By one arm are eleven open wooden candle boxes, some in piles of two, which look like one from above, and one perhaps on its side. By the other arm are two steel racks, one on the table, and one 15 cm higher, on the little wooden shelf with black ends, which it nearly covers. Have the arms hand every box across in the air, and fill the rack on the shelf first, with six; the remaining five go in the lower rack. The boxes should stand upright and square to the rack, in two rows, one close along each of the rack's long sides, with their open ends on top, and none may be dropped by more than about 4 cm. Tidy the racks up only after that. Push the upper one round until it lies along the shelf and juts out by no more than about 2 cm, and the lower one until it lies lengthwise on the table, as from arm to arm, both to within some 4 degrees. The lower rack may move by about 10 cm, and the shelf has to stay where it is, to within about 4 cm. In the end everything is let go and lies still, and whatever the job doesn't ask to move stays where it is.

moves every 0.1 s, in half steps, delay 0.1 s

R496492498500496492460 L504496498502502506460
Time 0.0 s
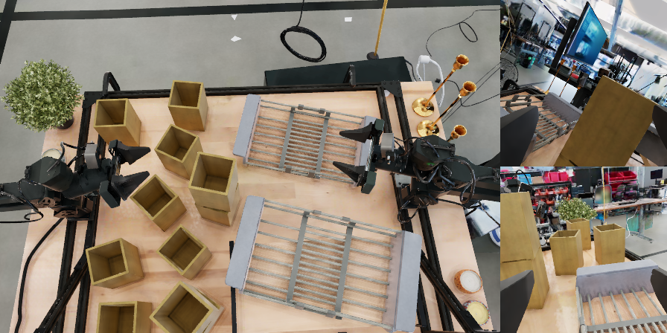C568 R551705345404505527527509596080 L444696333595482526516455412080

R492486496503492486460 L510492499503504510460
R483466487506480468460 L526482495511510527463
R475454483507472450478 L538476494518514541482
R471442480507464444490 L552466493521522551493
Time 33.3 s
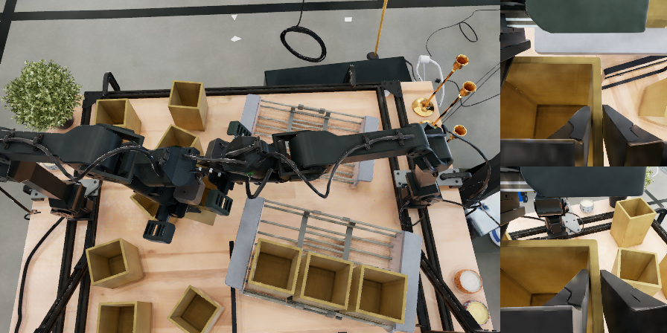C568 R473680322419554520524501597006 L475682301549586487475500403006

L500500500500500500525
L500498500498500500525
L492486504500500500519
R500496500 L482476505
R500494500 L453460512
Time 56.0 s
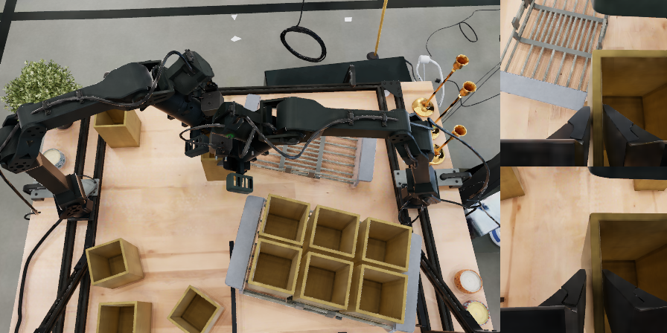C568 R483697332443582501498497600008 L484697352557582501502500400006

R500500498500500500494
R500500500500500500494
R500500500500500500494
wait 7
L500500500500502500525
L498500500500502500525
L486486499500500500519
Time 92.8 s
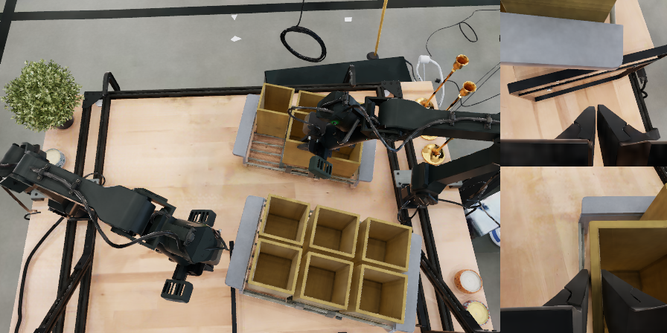C568 R530708347439578514522500597006 L480702274542586473476482405000

R508572504
R500568498
R498550496
R498532498
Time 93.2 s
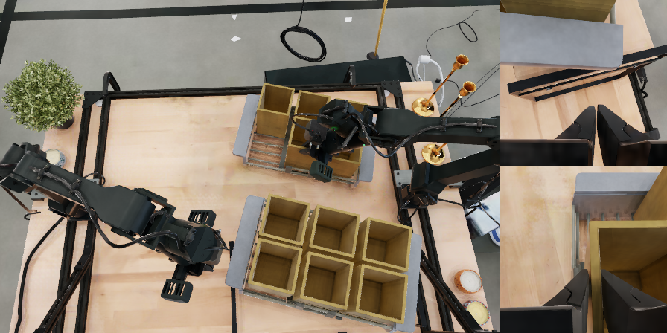C568 R532719348439578513522500598006 L480702274542587473476482405000

R498522498
R500508500498500500521
R502502500498500498521
R512484497500500500516
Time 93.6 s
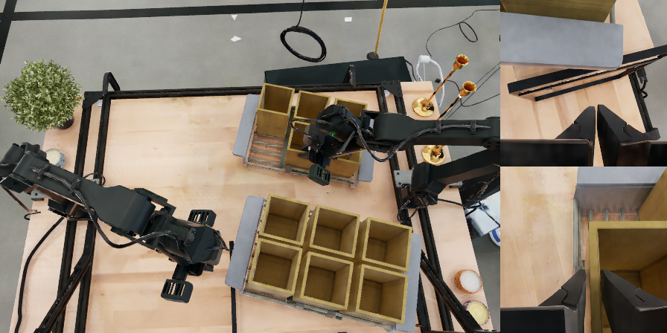C568 R532723348439578513522501598017 L480702274542587473476482405000

R522472493
R543446482500498498500
R561426473498496494500
R579428446495490488500
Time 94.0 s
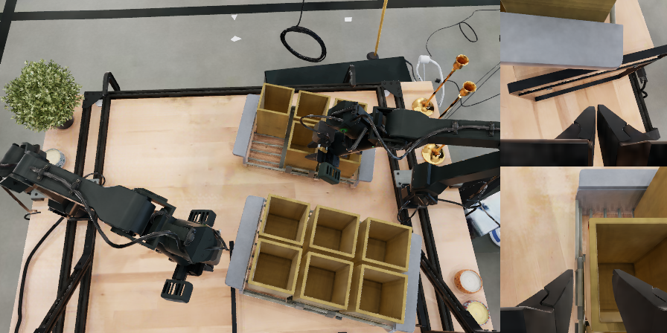C568 R537715346439578512521501598026 L480702274542587473476482405000

R590440423493486484500
R595456407491482482500
R595460405491480482500
R593468405491478480500
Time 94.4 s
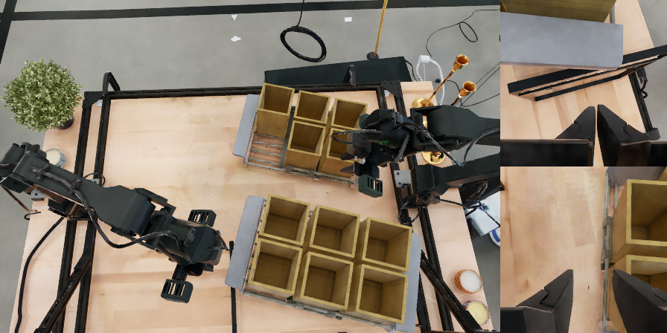C568 R555703330447585503510503599026 L480702274542587473476482405000

R591472405489478479500
R581478410489480483500
R571482416491480485500
R564488417491480487500
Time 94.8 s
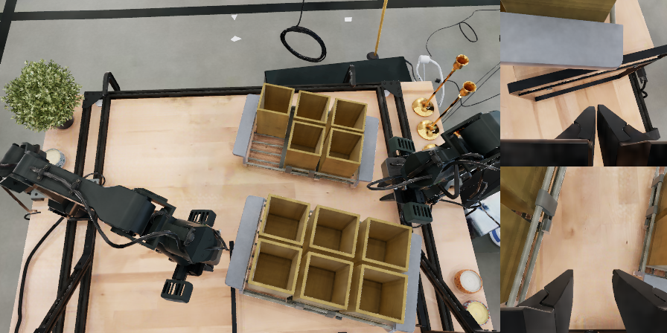C568 R572697311458590490496509599026 L480702274542587473476482405000

R565492415489482487500
R569494415488482491475
R570496420488482495475
R570510422494484498486
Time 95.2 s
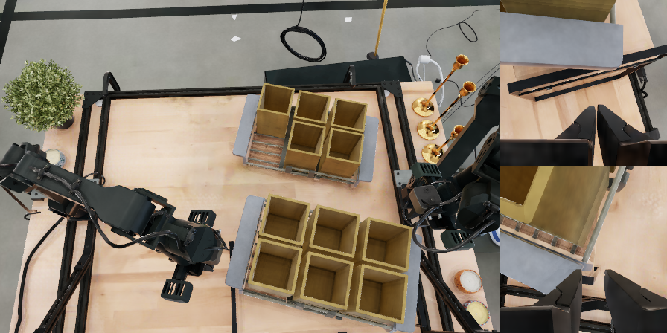C568 R586695295466591478483517597007 L480702274542587473476482405000

R570524420500484496500
R549530440502488498500
R528532461502494500500
R509518484
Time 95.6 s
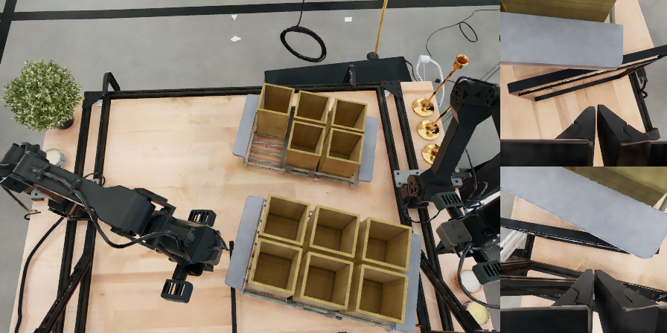C568 R597699281469592474474518595000 L480702274542587473476482405000

R504508494
hold
hold
hold
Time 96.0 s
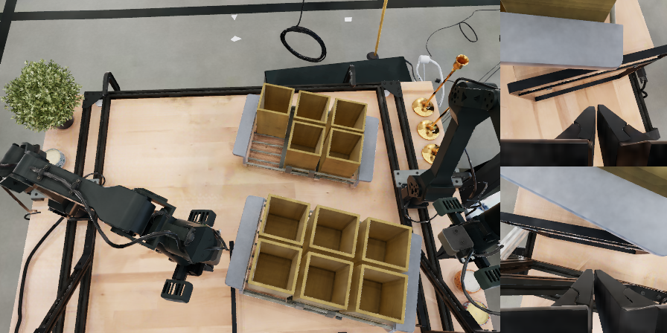C568 R598701280469592475474518595000 L480702274542587473476482405000

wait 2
R490506503 L508508498
R482510507 L518512497
R478512509 L526512495
R478510507 L530508494
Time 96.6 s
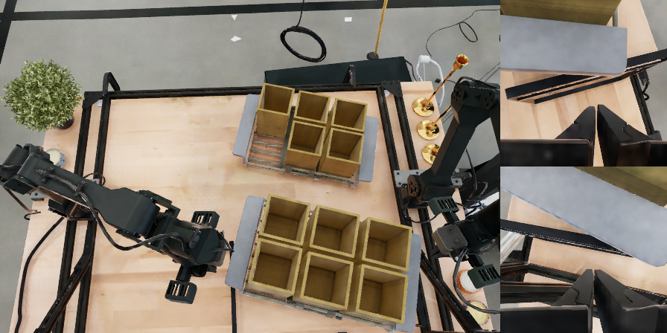C568 R595702281469592475474517595000 L482703273542587473476482405000

R482506505 L526504495
R486502503 L520502495
R490500503 L512500497
R494500502 L508500498
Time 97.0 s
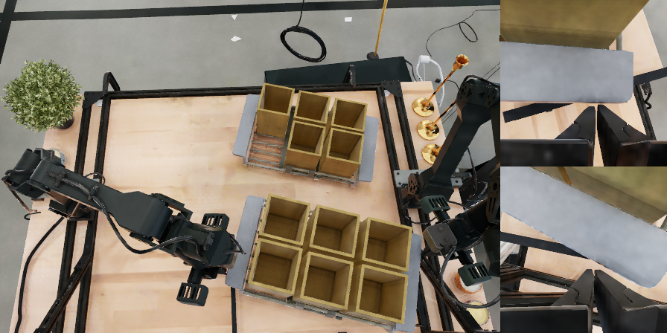C568 R592703282469592475474517595000 L487704272542587473476482405000

R498500502500498500500 L506500492
R498500502502496500500 L505500488500496498500
R498500504502494500500 L505498482500494498500
R498500506500494500500 L505500480500492500500
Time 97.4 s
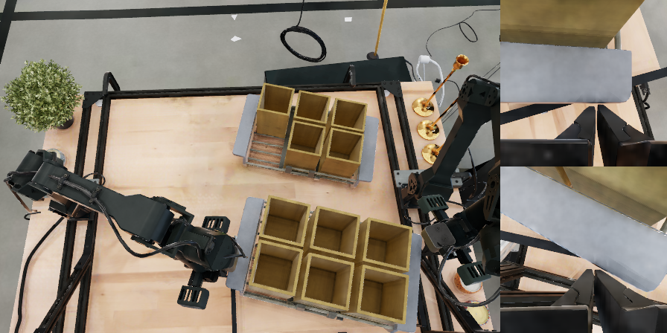C568 R592703282471592474472517594000 L487704271542587474477482404000

R498502506500492500500 L505500474498492500500
R498500506500492502500 L505498472498490498500
R496500508502490502500 L508500468500490498500
R495502510502490502500 L510498468500488500500
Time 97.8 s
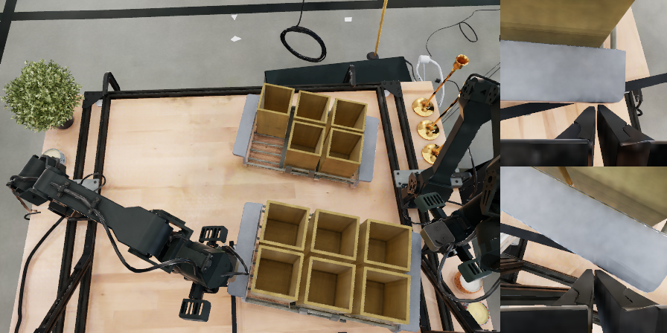C568 R592703283473592472467518593000 L487704265544587476482482403000

R496500508500490500500 L508498466498488500500
R494502508500490500500 L508498466498488500500
R494500508500490502500 L510498466500488498500
R494500508500488502500 L512496467500488498500
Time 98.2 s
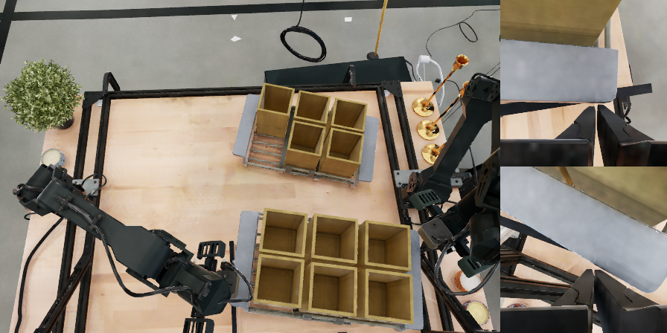C568 R592703284476592470459518590000 L488705258545587479490482402000

R494500508500488502500 L512498469500486500500
R494502508500490502500 L512500471500488500500
R494502506502490502500 L509500472500488500500
R492500506502492500500 L509498472498490498500
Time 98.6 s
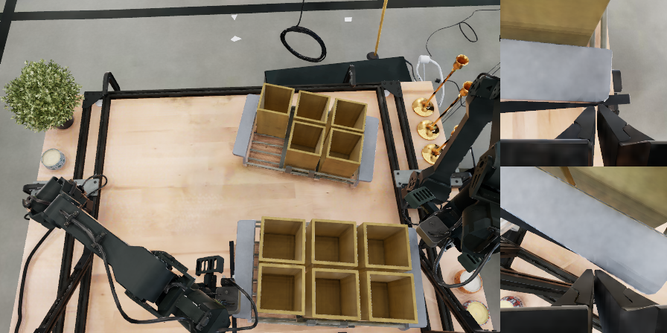C568 R591703286478592468452519586000 L489704252546587483497482402000

R492500506500492500500 L511498477500490498500
R492500504500492502500 L511500481500490500500
R494500504 L509500484500492500500
R494500504500496502500 L509498488500494498500
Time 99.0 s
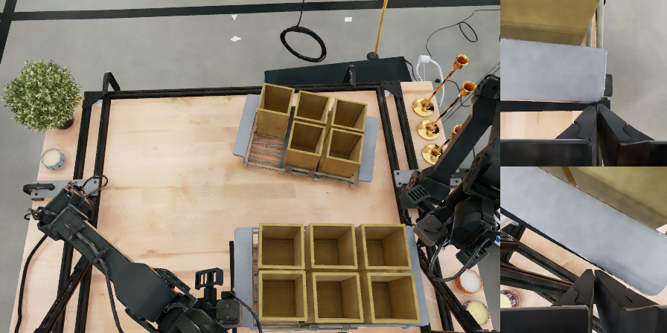C568 R590703287480592467447519583000 L491704246547587486503482402000

R506500502 L490496493
R518500503 L472494497
R536476500 L465478514500502500500
R552456499496502500500 L466462532502504500500
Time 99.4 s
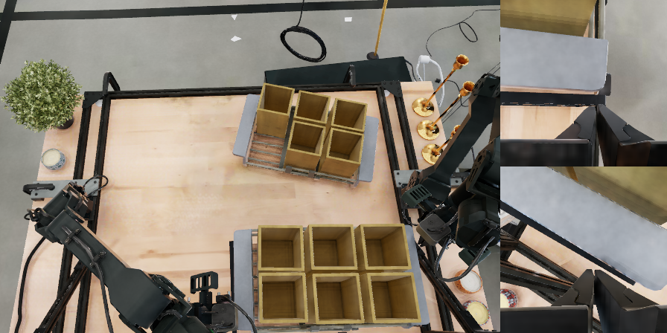C568 R592702287479592466446518582000 L488704246548587487505483402000

R555436489484502503540 L490464578504508498500
R551432479474500505540 L506476612506514498500
R535448480476500503531 L521490633508516498500
R521468487484500501511 L525496631506518496500
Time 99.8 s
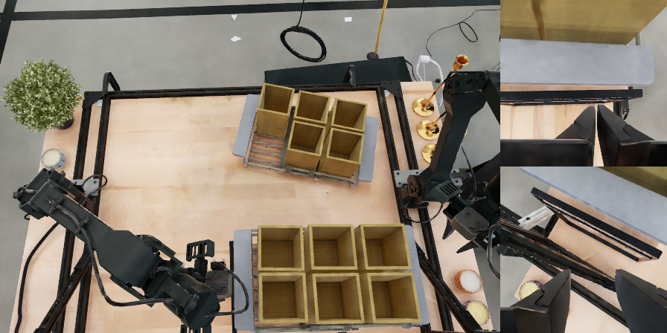C568 R602690284477587456446526580034 L487697263548587487499485401000

R508488494494500502500 L527500630506518494500
R502496498 L529502632506516492500
L527506632505516490500
L525510631505516488500
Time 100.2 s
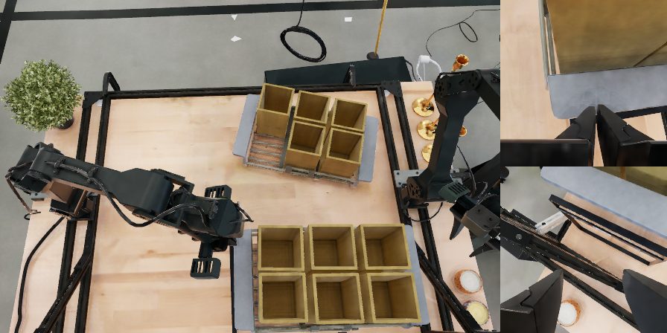C568 R604688283476584452445529579040 L493697290550585484487489401000

L523512633507514486500
L523510633507514484500
L523512633505514482500
L523512631505514482500
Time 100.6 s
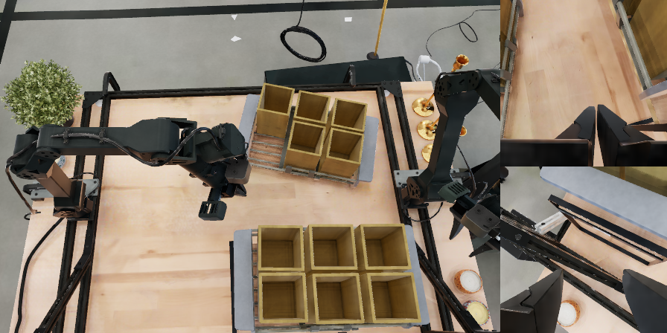C568 R604688283476584452445529579040 L498699317557580481476494403000

L521514631505514482500
L519514633507514480500
L519512633507514478500
L517514633507514478500
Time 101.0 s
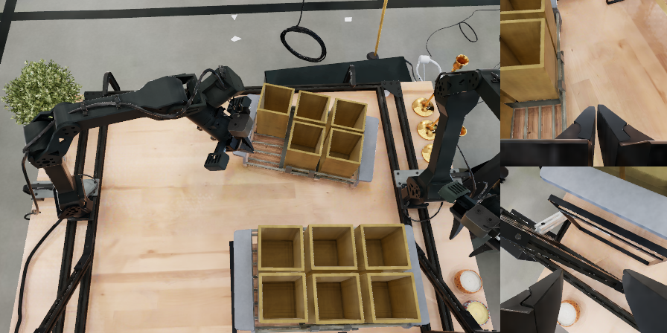C568 R604688283476584452445529579040 L502702344565573478467501406000

L515514633505514478500
L513516633505512478500
L509518633507512478500
L507522633509512478500
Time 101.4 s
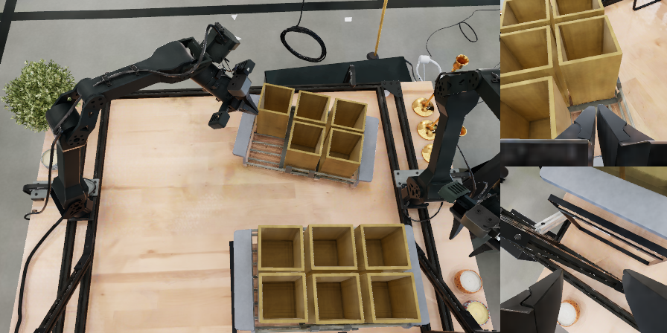C568 R604688283476585452445529579040 L505706371573563474460510409000

L503532628509512478500
L499542626511512481500
L502568610515512483500
L507590594519512483500
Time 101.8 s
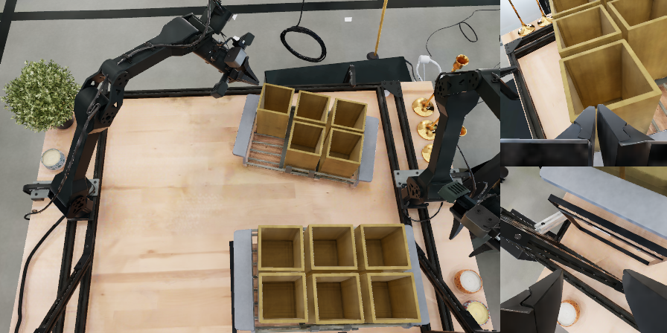C568 R604688283476585452445529579040 L505714396579554472455522414000

L510606569521510485500
L511610553521510489500
L506582532514506493500
L505552520510504495500
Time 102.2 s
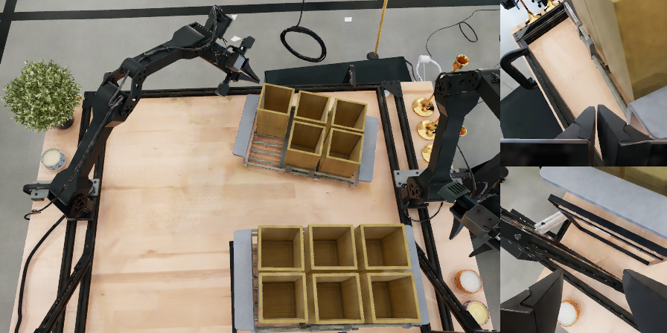C568 R604688283476585452445529579040 L507735409582550473452537421000

L502522508506502496500
L502504502
hold
hold
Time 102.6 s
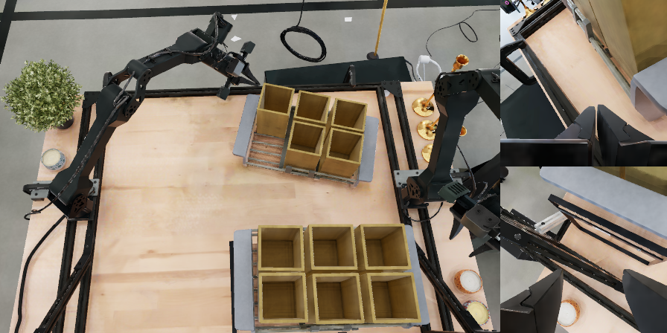C568 R604688283476585452445529579040 L507740411583550474451540423000

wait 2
L498506494
L499512486
L497514478
L495512474
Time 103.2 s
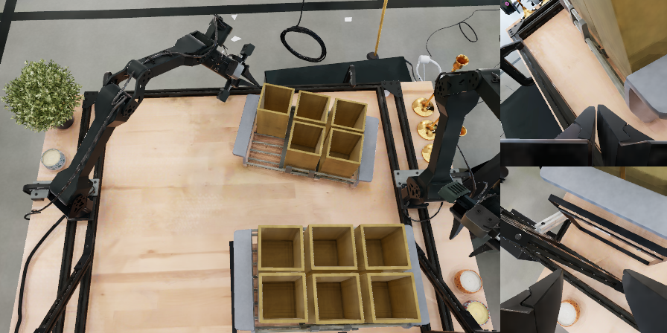C568 R604688283476585452445529579040 L507741409583549474451541423000

L495508478
L497506484
L497502490
L498502492
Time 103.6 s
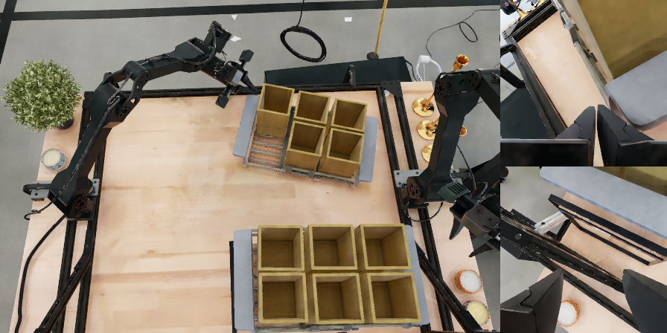C568 R604688283476585452445529579040 L506742405583549474451541423000

L495502488498498502500
L493504484498496502500
L489506475498492500500
L487504471500490500500
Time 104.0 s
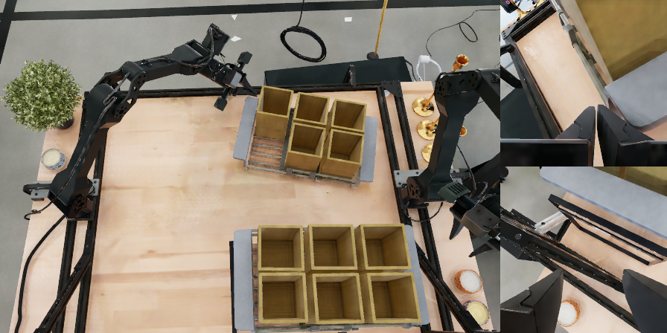C568 R604688283476585452445529579040 L505741403583549476453541422000

L484506465498488500500
L482508463498488502500
L482508461498486502500
L482506459498486500500
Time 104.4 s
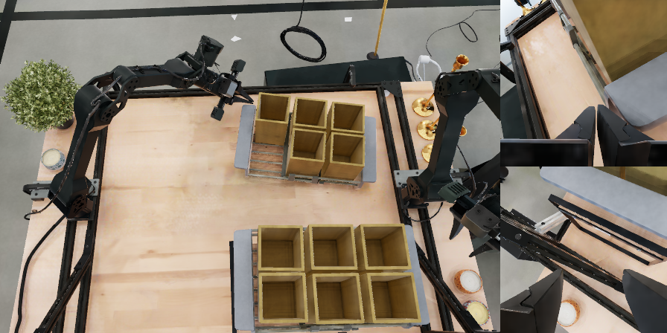C568 R604688283476585452445529579040 L502741396585549483460541418000

L484504459500488500500
L486504459498488500500
L488504463498488500500
L488506465498488502500
